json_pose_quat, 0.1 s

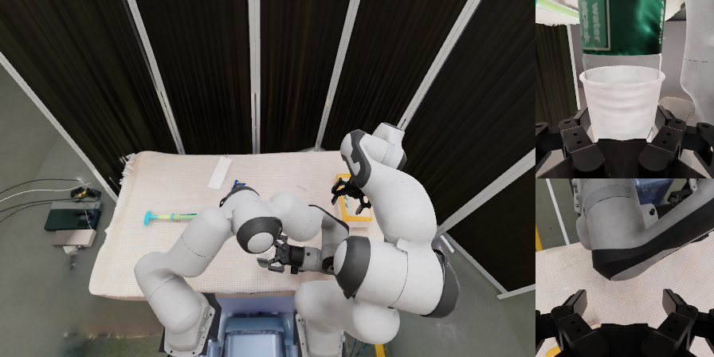R 332 -309 294, -39 27 -88, 30 94 15, 85. L 198 -12 175, 9 99 11, -100 9 0, 70. Camera -174 -37 1191, 57 2 -82, 6 -100 2
{"right": {"position": [0.332, -0.309, 0.294], "rotation": [0.218, -0.129, -0.961, -0.109], "gripper": 0.085}, "left": {"position": [0.198, -0.012, 0.175], "rotation": [0.550, -0.449, 0.493, 0.503], "gripper": 0.070}}

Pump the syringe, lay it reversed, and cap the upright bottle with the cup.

{"right": {"position": [0.329, -0.308, 0.294], "rotation": [0.161, -0.095, -0.979, -0.078]}, "left": {"position": [0.196, -0.033, 0.184], "rotation": [0.551, -0.448, 0.492, 0.504], "gripper": 0.085}}
